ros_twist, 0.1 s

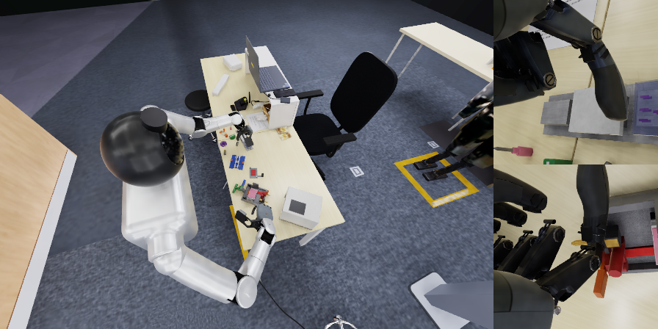R 322 -159 71, -31 13 -94, 39 92 0, 34, tips 22 90 50, 6 149 132, -22 87 78, -43 102 82, -63 120 75. L 446 358 94, -47 7 -88, -88 -13 46, 60, tips 20 -57 57, 17 -156 141, -18 -101 59, -38 -117 63, -56 -130 67. Camera 177 -462 1081, 19 52 -83, 94 -34 0

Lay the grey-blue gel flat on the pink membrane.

right_twist: {linear: {x: 0.000, y: 0.000, z: 0.000}, angular: {x: 0.00, y: 0.00, z: 0.00}}
right_gripper: {position: 0.040}
right_thumb: {thumb_x: 0.000, thumb_y: 0.000, thumb_z: 0.000}
right_index: {index_x: 0.000, index_y: 0.000, index_z: 0.000}
right_middle: {middle_x: 0.000, middle_y: 0.000, middle_z: 0.000}
right_ring: {ring_x: 0.000, ring_y: 0.000, ring_z: 0.000}
right_little: {little_x: 0.000, little_y: 0.000, little_z: 0.000}
left_twist: {linear: {x: 0.037, y: -0.008, z: -0.041}, angular: {x: 0.04, y: -0.42, z: -0.10}}
left_gripper: {position: 0.067}
left_thumb: {thumb_x: 0.000, thumb_y: 0.000, thumb_z: 0.000}
left_index: {index_x: 0.000, index_y: 0.000, index_z: 0.000}
left_middle: {middle_x: 0.000, middle_y: 0.000, middle_z: 0.000}
left_ring: {ring_x: 0.000, ring_y: 0.000, ring_z: 0.000}
left_little: {little_x: 0.000, little_y: 0.000, little_z: 0.000}
